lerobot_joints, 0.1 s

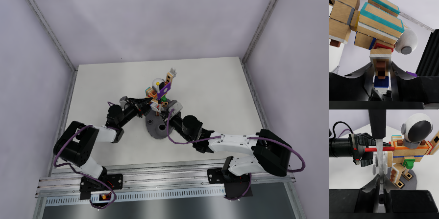R joints 57 73 30 40 18 -1, 258 3 199, 76 64 -5, 64 -76 2, 8. L joints -25 93 27 65 23 -114, 330 50 189, 68 -74 -1, 32 28 91, 31. Camera -179 4 974, 50 -2 -86, -6 -100 -1
{"right_j1.pos": 57.1, "right_j2.pos": 73.2, "right_j3.pos": 30.3, "right_j4.pos": 40.0, "right_j5.pos": 17.7, "right_j6.pos": -1.0, "right_grip.pos": 8, "left_j1.pos": -25.0, "left_j2.pos": 92.9, "left_j3.pos": 26.8, "left_j4.pos": 65.2, "left_j5.pos": 22.9, "left_j6.pos": -114.0, "left_grip.pos": 33}

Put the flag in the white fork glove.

{"right_j1.pos": 57.7, "right_j2.pos": 75.0, "right_j3.pos": 29.7, "right_j4.pos": 39.6, "right_j5.pos": 19.7, "right_j6.pos": 0.3, "right_grip.pos": 0, "left_j1.pos": -25.1, "left_j2.pos": 92.9, "left_j3.pos": 26.8, "left_j4.pos": 65.3, "left_j5.pos": 22.9, "left_j6.pos": -113.9, "left_grip.pos": 29}
